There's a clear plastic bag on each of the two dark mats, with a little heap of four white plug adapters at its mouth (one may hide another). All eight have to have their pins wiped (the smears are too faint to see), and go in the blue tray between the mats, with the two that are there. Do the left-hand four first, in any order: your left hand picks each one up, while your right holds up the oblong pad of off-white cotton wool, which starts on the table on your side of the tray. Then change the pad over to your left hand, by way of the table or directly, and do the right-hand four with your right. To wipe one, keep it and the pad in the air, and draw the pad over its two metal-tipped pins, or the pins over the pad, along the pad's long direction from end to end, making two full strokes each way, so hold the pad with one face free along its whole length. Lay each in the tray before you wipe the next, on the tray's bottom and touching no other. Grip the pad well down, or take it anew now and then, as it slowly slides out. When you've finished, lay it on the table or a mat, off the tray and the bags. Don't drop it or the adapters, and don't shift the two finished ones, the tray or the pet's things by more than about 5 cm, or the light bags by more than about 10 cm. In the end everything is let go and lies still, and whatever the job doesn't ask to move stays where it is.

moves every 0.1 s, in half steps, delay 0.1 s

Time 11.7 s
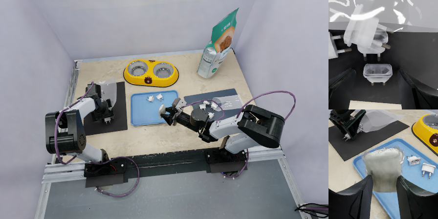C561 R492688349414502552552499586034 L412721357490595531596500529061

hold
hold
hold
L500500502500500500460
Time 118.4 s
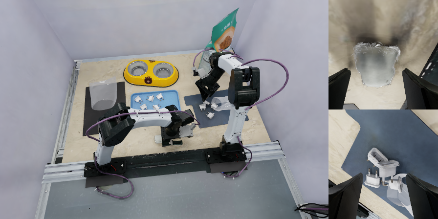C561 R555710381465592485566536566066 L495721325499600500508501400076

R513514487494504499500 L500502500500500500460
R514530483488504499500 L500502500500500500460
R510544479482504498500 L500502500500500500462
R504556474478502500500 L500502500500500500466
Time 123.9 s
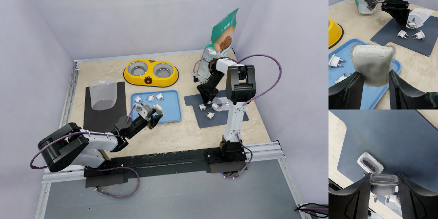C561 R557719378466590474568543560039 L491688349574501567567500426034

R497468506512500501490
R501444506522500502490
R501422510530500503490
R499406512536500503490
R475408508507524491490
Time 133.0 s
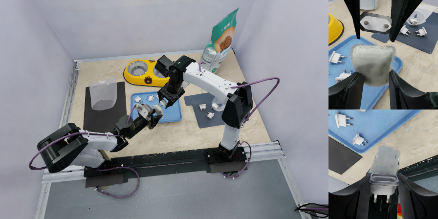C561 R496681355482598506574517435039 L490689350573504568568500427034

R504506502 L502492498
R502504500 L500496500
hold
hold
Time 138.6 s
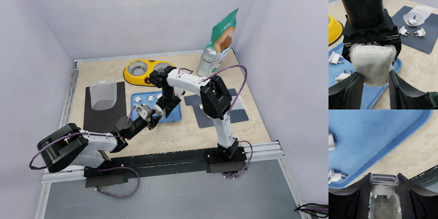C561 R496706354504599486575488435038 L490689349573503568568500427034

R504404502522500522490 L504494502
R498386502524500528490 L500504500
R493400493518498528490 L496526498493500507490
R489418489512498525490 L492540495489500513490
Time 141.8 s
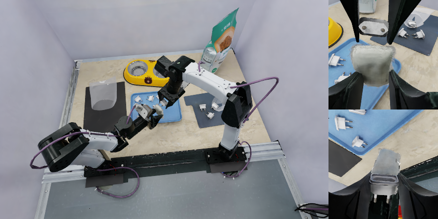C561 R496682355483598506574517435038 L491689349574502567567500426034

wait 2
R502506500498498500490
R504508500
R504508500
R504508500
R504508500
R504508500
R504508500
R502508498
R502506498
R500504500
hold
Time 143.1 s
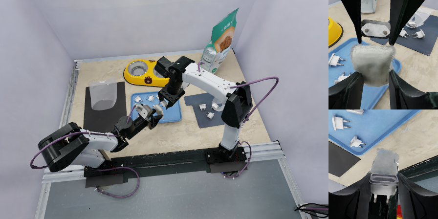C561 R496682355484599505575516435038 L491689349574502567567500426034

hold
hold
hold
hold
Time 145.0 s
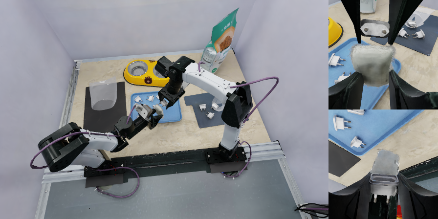C561 R496683355484599505575516436038 L491689349574502567567500426034

R507586495480500478490
R509588493480500478490
R511596491478500476490 L500496500
R513600485478500474490 L500492500
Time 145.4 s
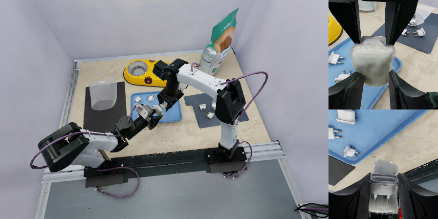C561 R496692356491600498575506435038 L490690349574503568568500426034

R514596483478500476490 L500492500
R516586483480500478490 L500492500
R514572483484500480490 L500492500
R511538487491500489490 L500494500
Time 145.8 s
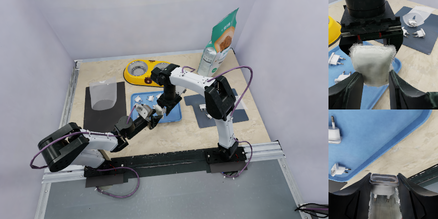C561 R497702355500599489575493435038 L490689349574503568568500426034

R509510489498500496490
R505468492507500507490
R503436494515500513490
R500408496520500522490
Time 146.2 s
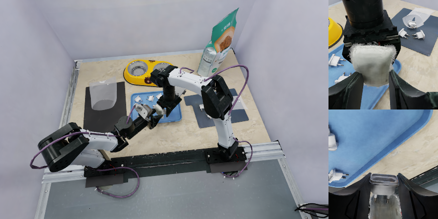C561 R497705355502599488575491435038 L491688349574501568568500426034

R498394496524498526490 L500504500
R500412496520498520490 L500510500
R500438496515500515490 L500512500
R501482494504500504490 L500512500
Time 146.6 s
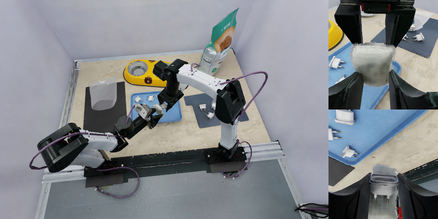C561 R496690356489599499575507435038 L491687349574499568568500426034

R503512494498500498490 L500510500
R505544492491500489490 L500510500
R507574491484500480490 L500512500
R507574489484500480490 L500510500
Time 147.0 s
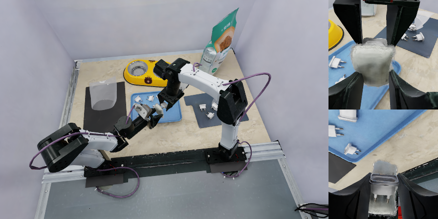C561 R496689356488599500575509435038 L491687349574500568568500426034

R511590487480500476490 L500506500
R511590485480500476490
R511574485484500480490
R511568485484500482490
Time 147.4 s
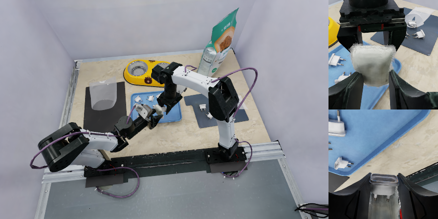C561 R497700355498600491576496435038 L491689349574502568568500426034

R511554487487500487490
R509522489495500493490
R507500491500500498490
R505456492509500509490
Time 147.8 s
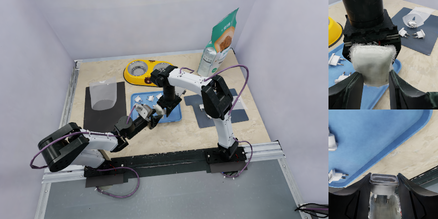C561 R497706355503599487575489435038 L491689349574502568568500426034

R500418496518500520490
R498384498526500528490
R496368498529500533490
R498394498524500526490
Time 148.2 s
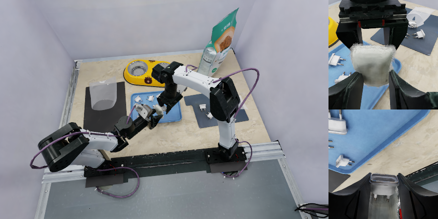C561 R496694356493600496576502435038 L491689349574502568568500426034

R496426498518500518490
R496460500511500509490
R496478500506500505490
R496486498
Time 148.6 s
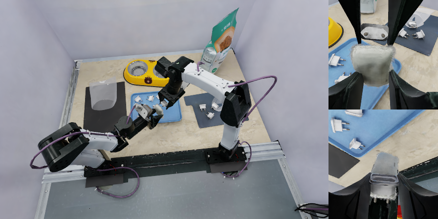C561 R496684356484599504575514435038 L491689349574502568568500426034

R496486498
R496488498
R496488498
R498490496
R498490496
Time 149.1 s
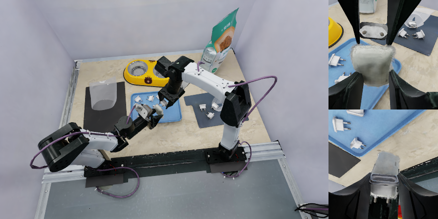C561 R496683356484599504575515435038 L491689349574502568568500426034

R500492498
R500496500
hold
hold
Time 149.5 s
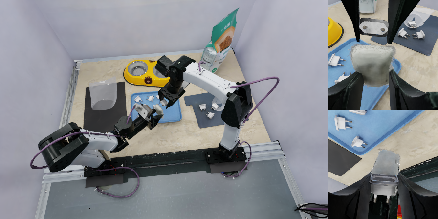C561 R496682356483598505575517436038 L491689349574502568568500426034

hold
R526514541514486497490
R553526581530470497490
R552552609553448489490
R545578629572432482490
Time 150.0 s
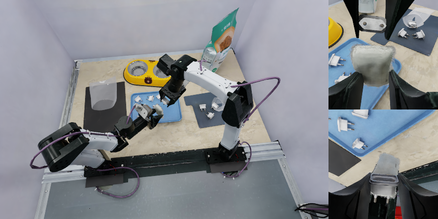C561 R498682358482598507577519439038 L491689349574502568568500426034

R520592630583420473490
R504594635589414470490
R501588647594416462490
R498586652598418457490
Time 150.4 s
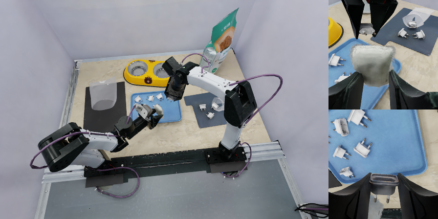C561 R505694373484594530593524473038 L491689349574502568568500426034

R496592632580434457490
R498602612560450459490
R497592578535470469490
R499576552520482478490
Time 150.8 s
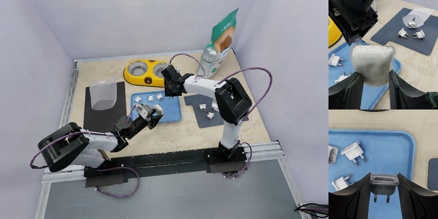C561 R505709390485581557599508515038 L491689349574502568568500426034

R503556530511490485490
R504548520507496489490
R505542514505498490490
R507542511503498490490
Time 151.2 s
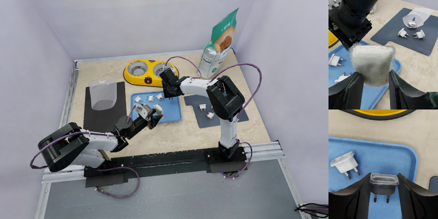C561 R504715393486580559598502521038 L491689349574502568568500426034

R507534513505500492490
R505526512505500494490
R505522512506500497490
R505522512504500496490
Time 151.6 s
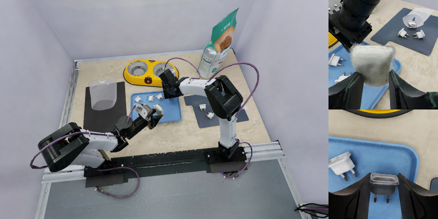C561 R505718393487581558598500522038 L491689349574502568568500426034

R505522512504500496490
R505522510505500494490
R503520506504500496490
R504514504
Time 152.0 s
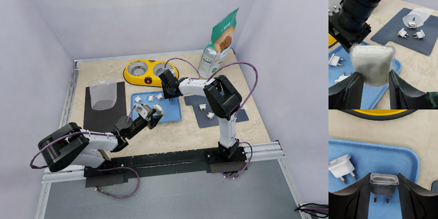C561 R504719394488580559598499522038 L491689349574502568568500426034

R506508501
R506506499
R504506496
R502504496
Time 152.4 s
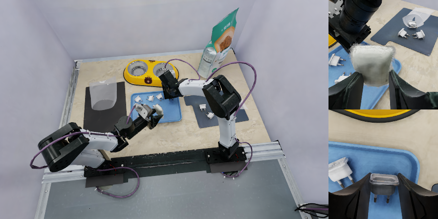C561 R505720395488579560598498522038 L491689349574502568568500426034

hold
hold
R500502498498500500517
R500500498498500500517
R500500498498500500517
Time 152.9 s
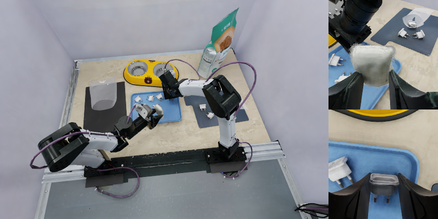C561 R505720395488579560598498522045 L491689349574502568568500426034

hold
hold
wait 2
R501474494504498502500
R501448490507498507500
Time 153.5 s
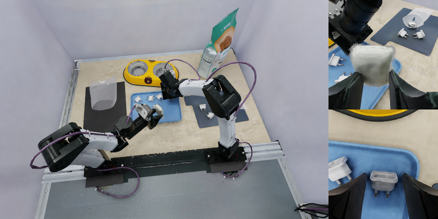C561 R505720395488579560598498522054 L491688349574501568568500426034

R501426488511498511500
R503406488515498513500
R544414478490502505506
R590438464461506492506
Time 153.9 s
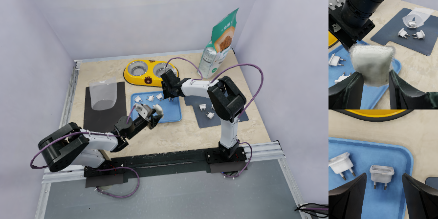C561 R506715393487577562598499522054 L491688349574501568568500426034

R635472446441506489500
R666486443437508490500
R675494427436506494500
R668494417438502498500
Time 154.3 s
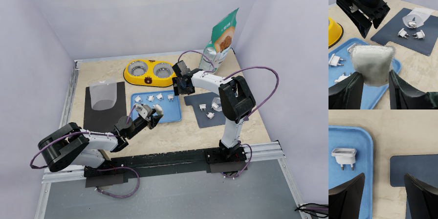C561 R526710390495590544599498514060 L491688349574501568568500426034

R642516412438498498500
R620536412438496498500
R569530428454492500500
R527524444468490503500
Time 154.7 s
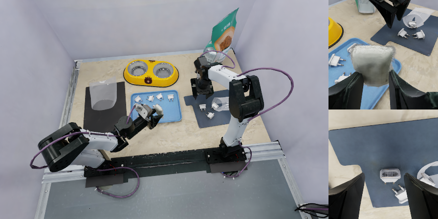C561 R550712382501598520600498508060 L491688349574501568568500426034

R502510460480490504500
R497502472488494505500
R494502477490496505500
R494502479491496505500
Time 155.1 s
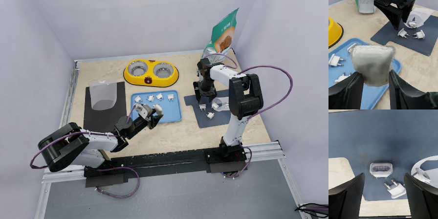C561 R553714379501599512599498511060 L491688349574501568568500426034

R495502484493498505500
R497502488
R499500492
hold
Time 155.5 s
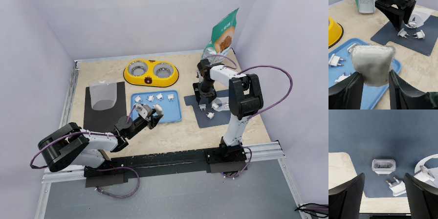C561 R552714377498600508599501512060 L491688349574501568568500426034

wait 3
R500498502
R500498502
R500498504
R502496504
R500496504
R500496504
R500496504
R500496504
R500496504
R500496504
R500496504
R500498504
R500498504
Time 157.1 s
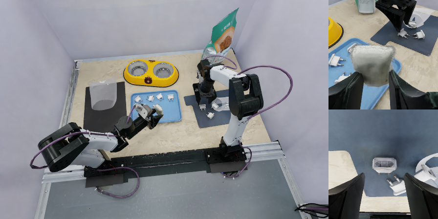C561 R552714376498600508599501512060 L491688349574501568568500426034

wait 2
R498516502494502497500
R498532500488502497500
R500544496484502495500
R503552494482504494500
R500542498486504497500
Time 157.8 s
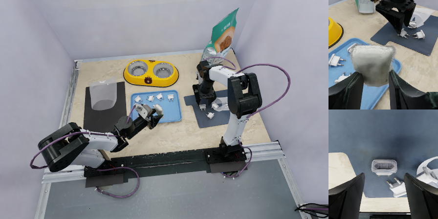C561 R552718375499600503599501512060 L491688349574501568568500426034

R500530502490504497500
R500520504494504497500
R497514506
R497512508
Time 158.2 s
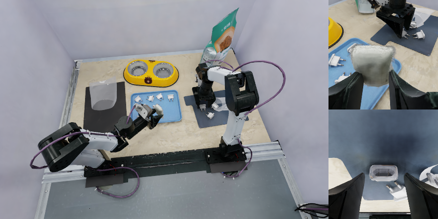C561 R553721374500600499599500512060 L491688349574501568568500426034

R497510508
R499510508
R499510508
R499510506
R500506504
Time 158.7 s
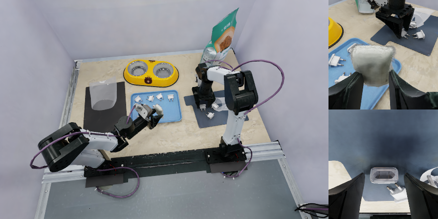C561 R552722375500600498599500511060 L491688349574501568568500426034

hold
hold
hold
hold
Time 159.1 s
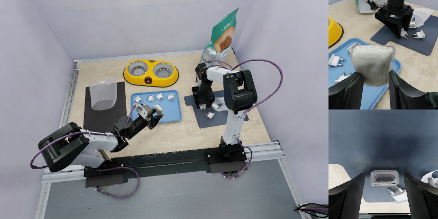C561 R552722375500600498599500510060 L491688349574501568568500426034

hold
R502500500500498500460
R502500498500498500460
R502500500500498500460
R500500498500498500462
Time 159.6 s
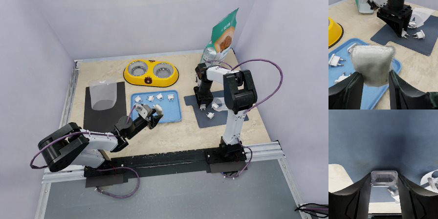C561 R552722375500600498599500510038 L491688349574501568568500426034

R500500500500498500462
R500500498500498500462
R500472504510500503490
R499446508520500506490
R497424512528500506490
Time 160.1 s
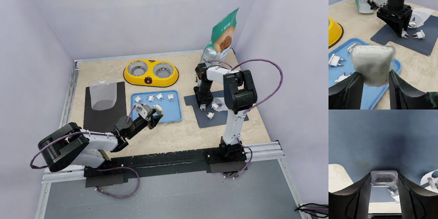C561 R552722375500600498599500510038 L491688349574501568568500426034

R497410512531498509490
R467404491503524508490
R436406470473548510490
R396400452462574519490
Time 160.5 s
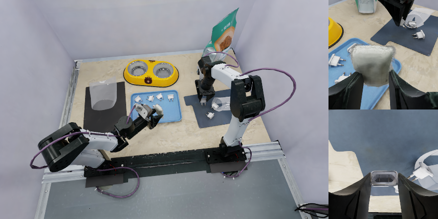C561 R550708379497599512600502507038 L491688349574501568568500426034

R366400432465588527490
R356402405465600531490
R352394404467606533490
R349376420471610536490
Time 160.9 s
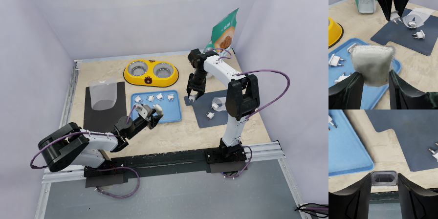C561 R531696374490599503595511471038 L491688349574501568568500426034

R345368432475612538490
R358396429473588530490
R372426424472560522490
R413458440477536514490
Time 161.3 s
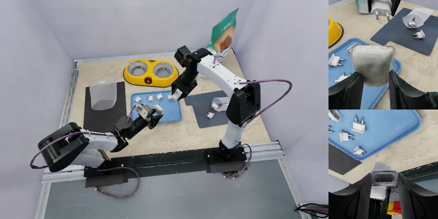C561 R508680364476597503573520435038 L491688349574501568568500426034

R449478459481522508490
R480492480486516505490
R495496490490510503490
R497496492492506501490
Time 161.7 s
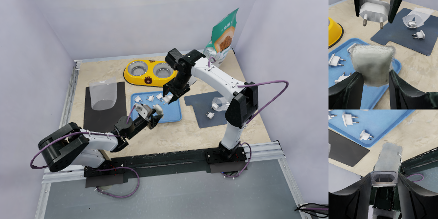C561 R500676358472596500566519427038 L491688349574501568568500426034

R497496490492504501490
R497496490492504501490
R497496492492504503490
R497498492494502501490
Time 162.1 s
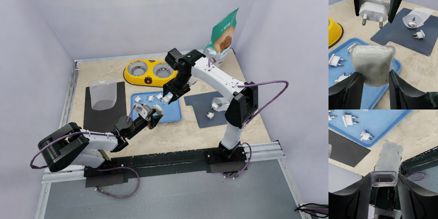C561 R500676358472596500565518426038 L491688349574501568568500426034

R497498494
R498500496
hold
hold
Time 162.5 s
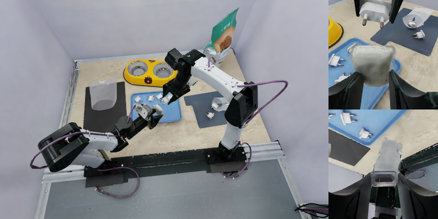C561 R499676358472596498564517425038 L491688349574501568568500426034

hold
R497500494
R495500490500500502490
R493500487
R495500490
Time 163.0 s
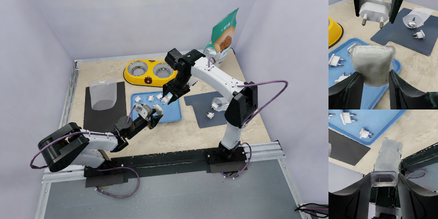C561 R499676357472596497563517425038 L491688349574501568568500426034

R497500490
R499500492
R501502494
R501502494
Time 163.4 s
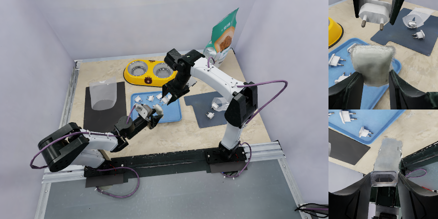C561 R499676357472596497563516424038 L491688349574501568568500426034

R501502494
R501502494
hold
hold
R500494502
